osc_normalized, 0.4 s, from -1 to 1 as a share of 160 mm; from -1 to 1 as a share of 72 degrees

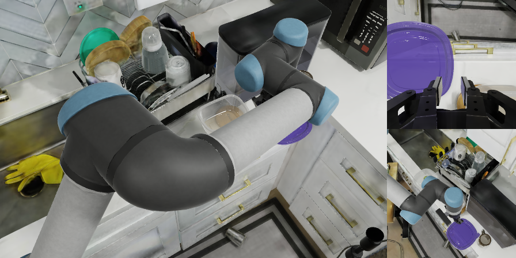R 645 -393 357, 0 0 -100, -57 82 0, 26. Camera 25 -220 1144, 56 5 -83, 8 -100 0

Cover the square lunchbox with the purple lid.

[0.020, 0.005, -0.225, -0.001, 0.000, -0.012, 0.39]
